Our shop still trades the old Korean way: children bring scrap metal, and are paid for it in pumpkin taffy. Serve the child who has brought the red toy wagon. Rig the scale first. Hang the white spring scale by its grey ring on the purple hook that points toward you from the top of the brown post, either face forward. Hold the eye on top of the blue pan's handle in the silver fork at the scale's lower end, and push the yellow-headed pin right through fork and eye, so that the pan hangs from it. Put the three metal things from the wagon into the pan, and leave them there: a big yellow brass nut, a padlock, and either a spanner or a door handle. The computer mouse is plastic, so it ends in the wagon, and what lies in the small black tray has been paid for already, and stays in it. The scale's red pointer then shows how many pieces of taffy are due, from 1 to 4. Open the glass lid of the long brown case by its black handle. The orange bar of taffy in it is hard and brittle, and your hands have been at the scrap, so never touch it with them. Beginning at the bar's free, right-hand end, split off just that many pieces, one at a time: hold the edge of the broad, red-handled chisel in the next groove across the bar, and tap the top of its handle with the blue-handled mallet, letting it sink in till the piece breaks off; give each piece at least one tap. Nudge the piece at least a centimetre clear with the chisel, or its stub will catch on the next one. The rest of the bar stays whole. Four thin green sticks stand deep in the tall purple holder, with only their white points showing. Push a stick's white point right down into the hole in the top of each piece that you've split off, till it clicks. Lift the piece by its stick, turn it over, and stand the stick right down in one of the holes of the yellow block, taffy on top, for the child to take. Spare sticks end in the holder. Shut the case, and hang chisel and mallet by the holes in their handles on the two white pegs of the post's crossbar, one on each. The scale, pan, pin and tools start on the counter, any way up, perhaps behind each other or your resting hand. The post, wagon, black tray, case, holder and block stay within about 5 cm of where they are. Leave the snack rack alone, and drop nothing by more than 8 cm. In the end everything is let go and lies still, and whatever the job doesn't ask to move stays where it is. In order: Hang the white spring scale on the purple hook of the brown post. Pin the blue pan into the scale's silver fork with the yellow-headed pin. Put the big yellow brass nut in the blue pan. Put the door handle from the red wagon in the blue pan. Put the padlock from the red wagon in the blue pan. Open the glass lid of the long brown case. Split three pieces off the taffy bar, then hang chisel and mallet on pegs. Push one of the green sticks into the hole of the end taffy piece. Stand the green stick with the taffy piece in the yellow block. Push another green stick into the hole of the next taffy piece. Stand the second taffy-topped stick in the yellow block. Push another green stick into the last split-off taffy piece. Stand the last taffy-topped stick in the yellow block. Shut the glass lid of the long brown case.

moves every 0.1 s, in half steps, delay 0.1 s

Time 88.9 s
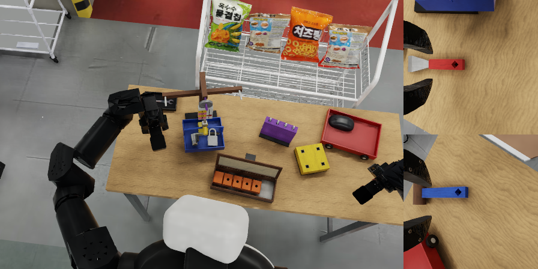C566 R672818344532592522444500583051e637714259 L461819391497599514403500477047e417743318

R519506495
R507504494
R497504497
R497504497
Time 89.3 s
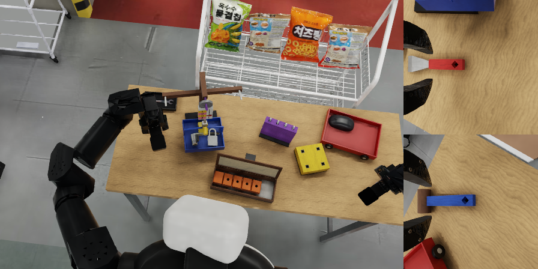C566 R675819344533592522445499583051e637714261 L461819391497599514403500477047e418743318

R498504499
R498504499
R497504497
R499504496
R499504496
R499504496
R497504497
R497504497
R499502496
R499502496
R505522503499500498500 L502518508
R513542509501500496500 L504534513500502500500
R516552506 L503544512
R519550503499500498500 L501542512
R519540503 L500536506501502502500
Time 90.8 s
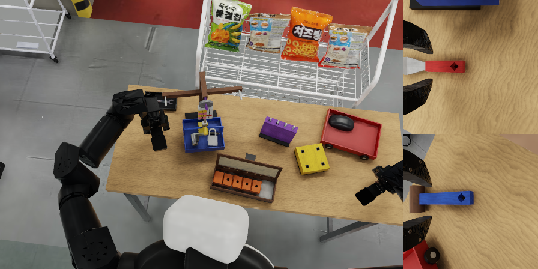C566 R677827347534591524444499583051e636716266 L461826394497599514403500478047e421743320

R517534501 L499530504
R510518499499502498460 L501516502500500500460
R505506496499502498460 L500506500500500500460
R501502496500500500460 L500500500500500500461
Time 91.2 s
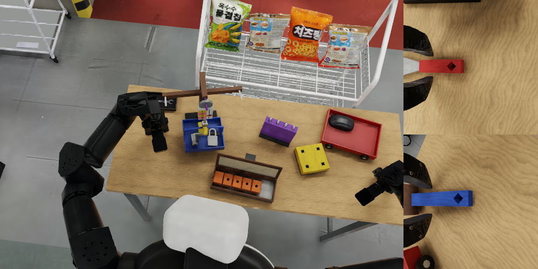C566 R680831347535591524445500583026e635717270 L461830394497599514402500478022e424744320

R499502496500500500474 L500500500500500500479
R499502498500500500480 L500500500500500500479
R499504498498500501480 L500500500500500500479
R499504498498500501480
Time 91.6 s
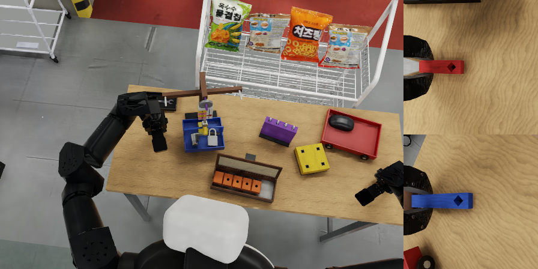C566 R680831347535591524445499583022e635717269 L461830394497599514402500478022e424744320

R499502496
R499502496
R499502496
R497502497
R497502497
R499502496
R499504496
R499502496
R499482496 L500480500
R499464496 L500460500
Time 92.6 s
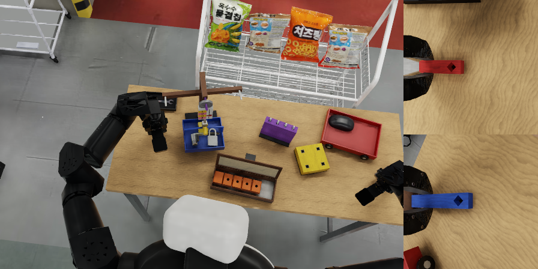C566 R680830346535591523445500583022e635717269 L461829394496599514402499478022e423744320

R485460504501508504490 L509456489498498494490
R467466509500514508490 L516464477495494489490
R430460509497528519490 L529468440486488479490
R405450508495544526490 L540462412479482470490
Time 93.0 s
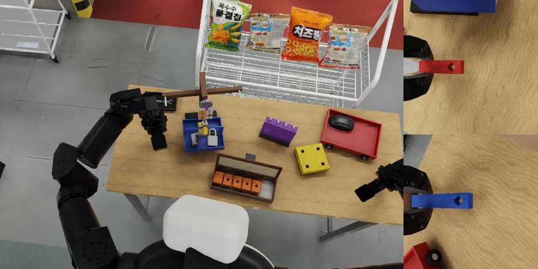C566 R673823345531594516457499590022e636715266 L464821388504600508404506473022e417744316

R386440515497550534490 L550454395473478464490
R379438513495554541490 L555448385470476459490
R386436509493554543490 L558444388466476453490
R388434508494552545490 L559444390462474452490
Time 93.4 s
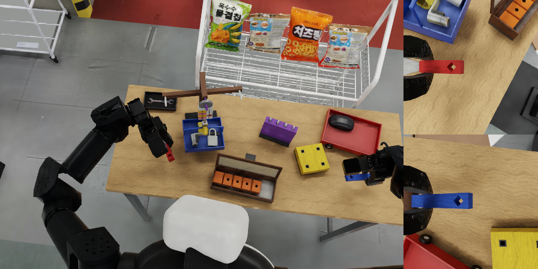C566 R648811346506600502497498600022e636712265 L476809365534594490416525453022e406749306

R394434507491550548490 L565448405457472452490
R400434505491548548490 L572452416456472452490
R407436507489546549490 L584460435452470453490
R407438503488544553490 L593466447452472453490
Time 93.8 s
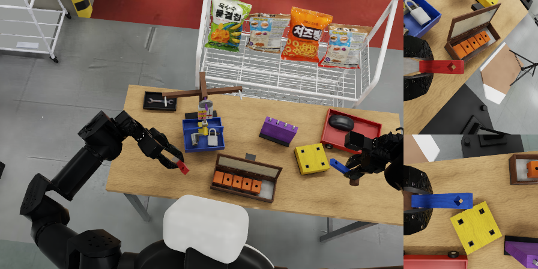C566 R626798346468595498532513594022e636710265 L492799348568569474440531426022e401754296

R414440503486544554490 L614480462453472457490
R418440502484544554490 L629490472454474463490
R420444504481540553490 L637498478460478469490
R421448501480538553490 L636508483466482474490
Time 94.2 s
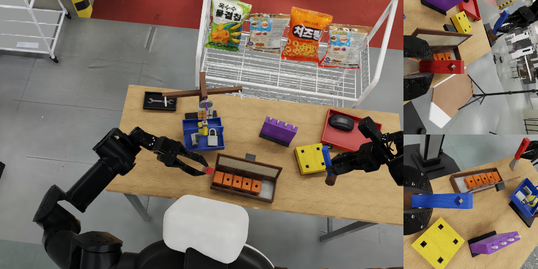C566 R606785346432574504549541577022e636710264 L517795343588538473464518408022e410764292

R421454501476538554490 L634512481471484479490
R423456501474538555490 L630516483474486482490
R423462501471536554490 L607512483480492487490
R423466499471534552490 L589512484485494492490
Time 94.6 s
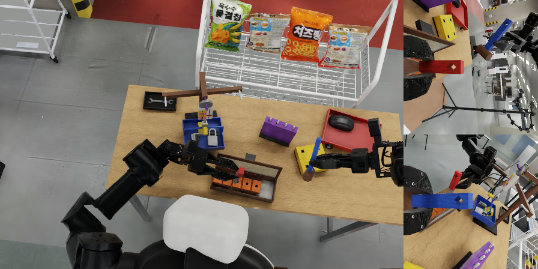C566 R589775347411541517544573552022e637711263 L543798340595522476475505403022e424773291

R423474499468530550490 L564510491490494494490e551522490
R426480496466528549490 L547510489493496496490e539516489
R427484498465526545490 L522504498
R427486498464526541490 L506502500
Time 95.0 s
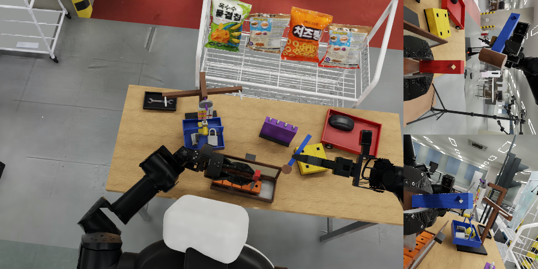C566 R573768349406513532521595524022e637714261 L553799339596518479478501402022e432776290

R435492497468520534490
R445496497473516528490
R460498499481512520490
R470500496485508513490
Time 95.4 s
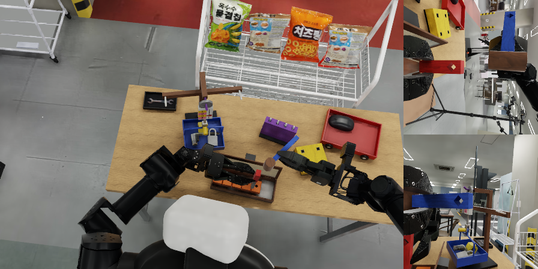C566 R562766349410501543502600503022e637715259 L553799339596518479478501402022e432777290

R485500498491504507490
R493500498
hold
hold
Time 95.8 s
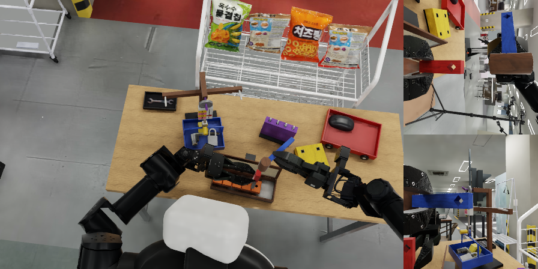C566 R560766349411500545499600499022e637716259 L553799339596518479478501402022e433777289

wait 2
R495508497 L499510502
R490516494 L497522503501500502490
R492520494 L496526501
R495520497 L498518501
R500522500 L500516500
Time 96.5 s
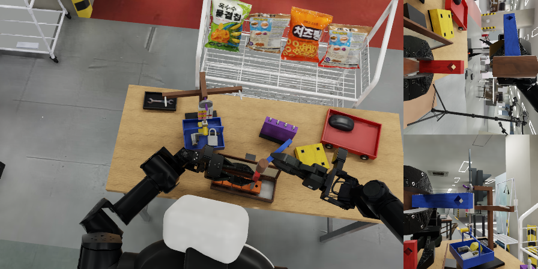C566 R559769349411499545499600499022e637716260 L552803340596518479479501402022e433777289

R499522498 L500514500
R500514500 L499508498
R500506500
hold
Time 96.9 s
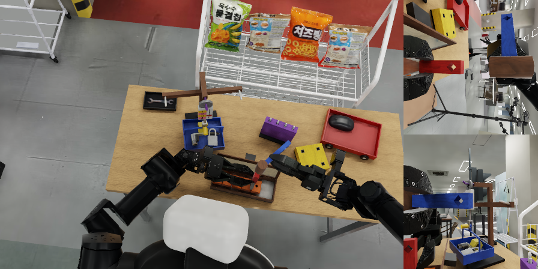C566 R559772349411500545499600499022e636718263 L553805340596518479479501402022e434777289

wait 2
R500562500
R500624500
R500592494 L502510499
R505524495 L504518499
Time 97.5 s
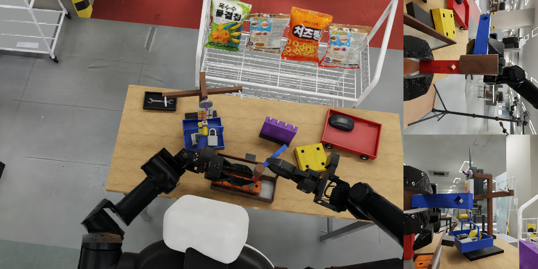C566 R558785349411497545497600500022e635721268 L552807339596519479478500402022e434777289

R508454498 L503504503
R504402499 L501500504
R499416504 L501500504e493494510
R495466504 L501500504e493494510
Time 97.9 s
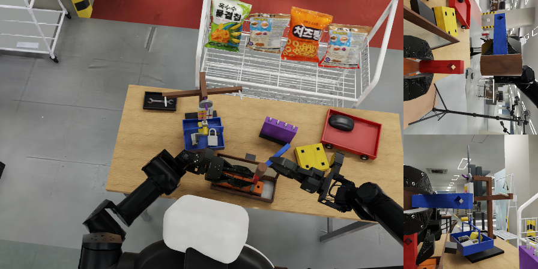C566 R559774349411500545499600499022e636718263 L553807339596518479478501402022e435777290

R496498499 L499500504
R498498499 L499500504
L497500505
L497500505
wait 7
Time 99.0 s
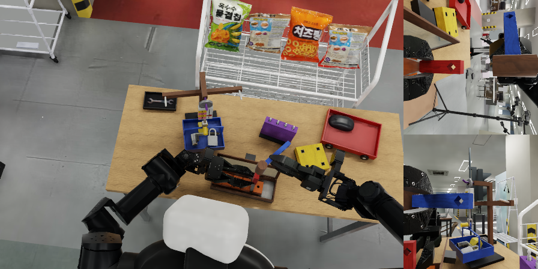C566 R559773349411500545499600499022e637717262 L553808339596518479478501402022e435777291

R515498496 L514498498
R531498491 L529496494
R542500495 L540496487501502502490
R542500495 L542496486
R538498494 L538496487
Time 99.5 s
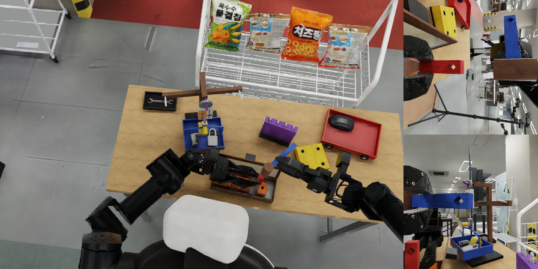C566 R566773347410500545499600499022e637717261 L559807339596520479478501402022e438777291

R532498495 L534496488
R516498500 L519498493e503494510
R507498502 L507496496e494494510
R499498502 L498484499
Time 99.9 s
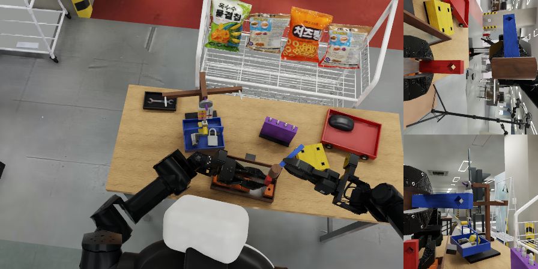C566 R569773346411500545499600499022e637717259 L563807338596520479478501402022e439776293

R495498504 L495468497
R477498506 L480468501
R461498511 L465480508
R441498512 L444492514
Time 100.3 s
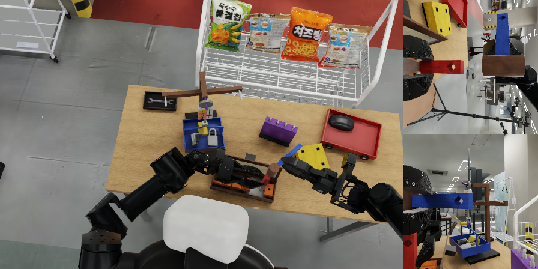C566 R564773348411500545500600499022e637717261 L557803339596520479478501402022e434775293

R430502515 L435494512
R430502511 L435498512
R440502508 L444496509
R464502504 L466500503
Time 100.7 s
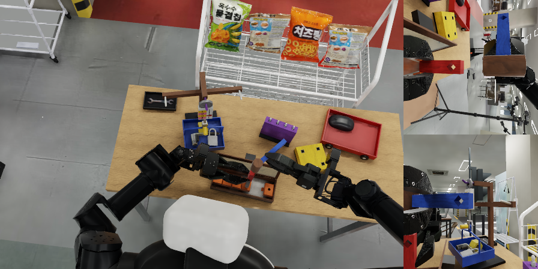C566 R553773351411500545499600499022e636718264 L546803342596520479478501402022e428774292

R480502501 L484506500
R494502502 L497512497
L499516498
L503510495
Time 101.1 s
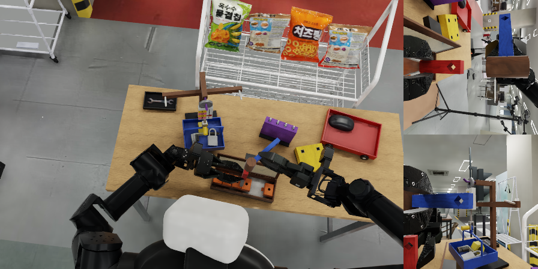C566 R550772351411500545499600499022e636718265 L544805342596519479478501402022e426774292

L500506494
L500504494
L500504494
L500504494
L500504494
L501504496
L501502496
L501502496
L501502496
L501502496
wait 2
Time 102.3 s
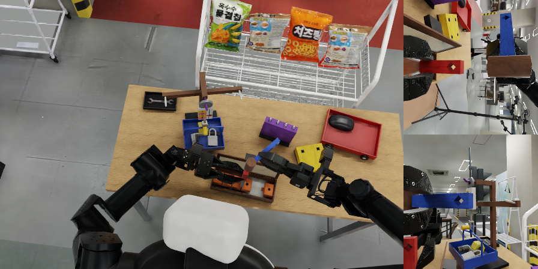C566 R550773351411500545499600499022e635719267 L544805342596519479478501402022e427774291

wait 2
R500562500
R500622500
R500592492 L502508499
R502522493 L504516499
R506452498 L504500505
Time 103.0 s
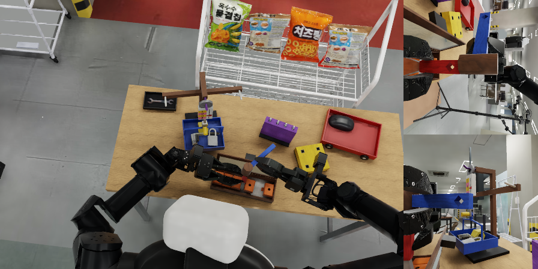C566 R550786351411499545499600500022e634722271 L544808341595520478477500403022e427774291

R502400499 L502496508
R499416504 L500496506
R494466502 L500496506
R497498497 L502494506
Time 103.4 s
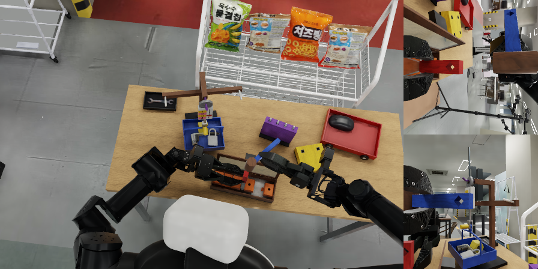C566 R550773351411500545499600499022e636718265 L544808341596519478477500403022e428775291

L502494506
L500496506
L500496506
L500496506
L500494506
L500496506
L500496506
L500496506
L502496506
L502496506
L502496506
L502496506
L502496506
L501496504
L501496502
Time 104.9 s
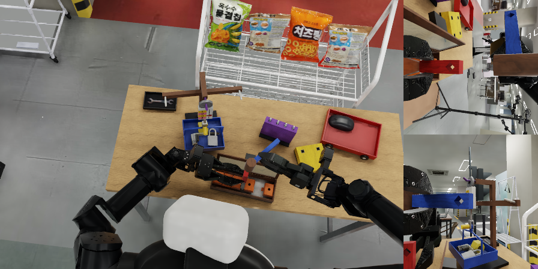C566 R550773351411500545499600499022e636718265 L544808341596520478478500403022e428774291

L501496502
hold
L501496502
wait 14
R513500496 L513498496501500504490
R527498493 L528496494502500506490
R536498494 L532494489502500506490
R536498494 L532498489502500506490
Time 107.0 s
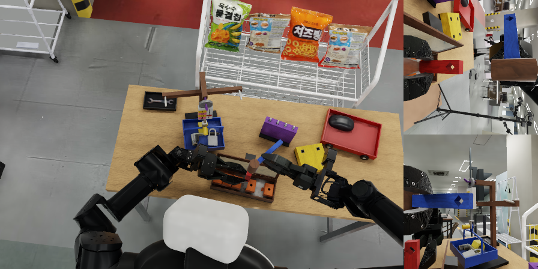C566 R554773349410499545499600499022e636718264 L548807341595523480479500402022e429774292

R522498498 L520500490
R509498502 L507500494
R497498503 L498486499
R495498504 L494470500
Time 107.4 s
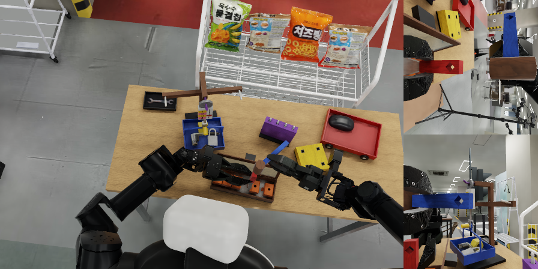C566 R557773349411500545499600499022e636717263 L551806340595524479478500402022e429774292

R471498508 L471474506
R448498514 L447490513
R431498515 L431504515
R431500515 L431504513
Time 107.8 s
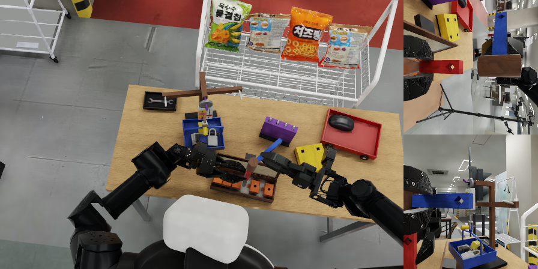C566 R548772352411500545499600499022e636718265 L542801342595524479478501402022e424772292

R450500508 L451510510
R472502504 L471514506
R488502503 L487520499
R496502501 L492524500
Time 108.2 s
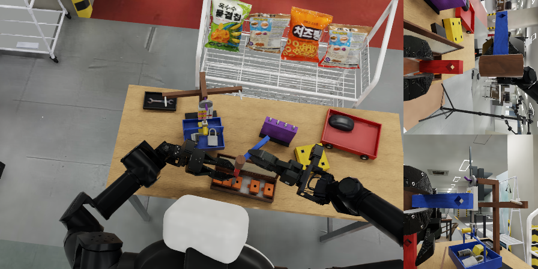C566 R541772353411500545499600499022e635719269 L535803344595524479478501402022e420771291

L497518497
L498512494
L499508496
L499508496
